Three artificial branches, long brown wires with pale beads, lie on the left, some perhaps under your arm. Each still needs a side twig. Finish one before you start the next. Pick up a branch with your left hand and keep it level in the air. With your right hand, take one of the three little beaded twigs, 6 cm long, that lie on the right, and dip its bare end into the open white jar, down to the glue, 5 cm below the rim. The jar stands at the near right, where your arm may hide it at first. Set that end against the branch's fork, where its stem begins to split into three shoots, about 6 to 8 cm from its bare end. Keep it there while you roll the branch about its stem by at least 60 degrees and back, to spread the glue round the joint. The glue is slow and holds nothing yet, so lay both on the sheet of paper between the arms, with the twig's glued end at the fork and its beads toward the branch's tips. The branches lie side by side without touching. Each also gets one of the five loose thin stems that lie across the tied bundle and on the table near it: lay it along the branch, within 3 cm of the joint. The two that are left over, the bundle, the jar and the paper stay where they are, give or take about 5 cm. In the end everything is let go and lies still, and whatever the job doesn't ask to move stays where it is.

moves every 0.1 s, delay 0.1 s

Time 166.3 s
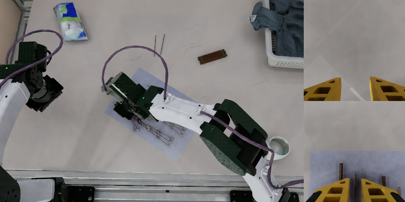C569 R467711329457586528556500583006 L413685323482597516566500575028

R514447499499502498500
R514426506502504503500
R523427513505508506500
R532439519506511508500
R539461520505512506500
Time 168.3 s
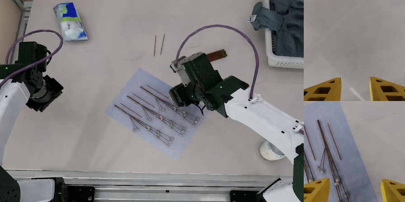C569 R521691335470585543584502554055 L413685323482597516566500575028

R548487513505508500500
R545488512505507500500
R530490507505503500500
R526491506504503499500
R523491505504502500500
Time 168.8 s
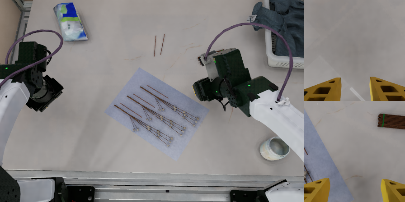C569 R536690338475584548590502543055 L413685323482597516566500575028

R526490507504503500500
R526490506504503499500
R519490505504501499500
R515492503504500499500
R514493502503500499500
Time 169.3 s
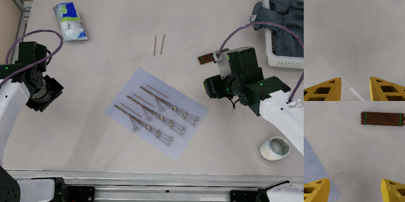C569 R545689340478583551593502537055 L413685323482597516566500575028

R513493503503501499500
R512492504503501499500
R512491503504501499500
R513491503504501499500
R511491502504500499500
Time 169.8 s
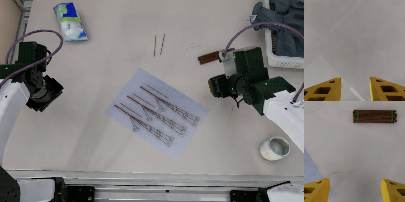C569 R548689340480584551594502534055 L413685323482597516566500575028

R508492502503499499500
R505493502503499499500
R504493501503498499500
R504493501503498499500
R504493501503498499500
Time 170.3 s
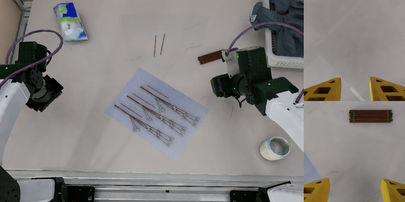C569 R550688341481583552594501533055 L413685323482597516566500575028

R503494501503499499500
R501496501
hold
hold
hold
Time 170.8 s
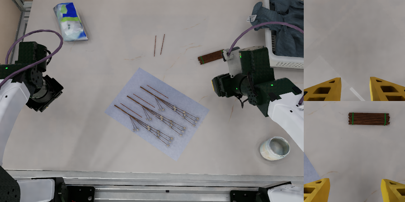C569 R551687341480582553594500534055 L413685323482597516566500575028

hold
hold
hold
hold
hold
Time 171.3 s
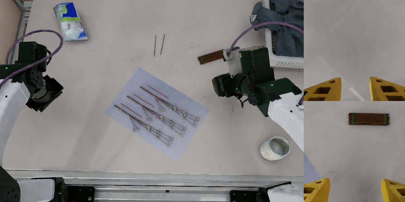C569 R551687341480582554594500535055 L413685323482597516566500575028

hold
hold
hold
hold
hold
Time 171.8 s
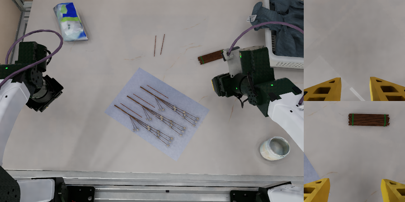C569 R551687341480582554594500535055 L413685323482597516566500575028

done
